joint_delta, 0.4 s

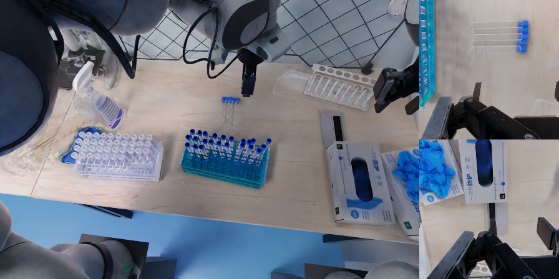R joints -31 -36 27 -146 16 113 -15, 373 -309 298, 0 0 -100, -1 100 0, 54. L joints -14 24 -19 -108 9 130 52, 534 -24 143, 0 0 -100, 100 1 0, 88. Camera 73 -2 718, 42 10 -90, 12 -99 -6

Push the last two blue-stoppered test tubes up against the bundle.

done
